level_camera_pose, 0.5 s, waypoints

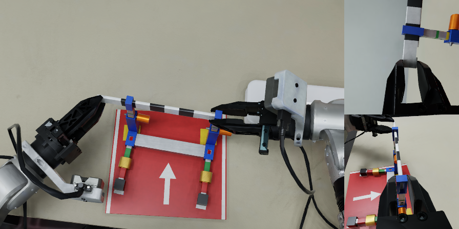R 68 547 202, -95 26 16, 17 0 99, 13. L -113 552 222, 69 0 72, 1 100 -1, 19. Camera 689, 0 94 35, 100 0 0
R517637301405526516517500599013 L472638306569500572501600499019

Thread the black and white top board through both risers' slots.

R517637301405526516517500599000 L476638305570500572500600500000
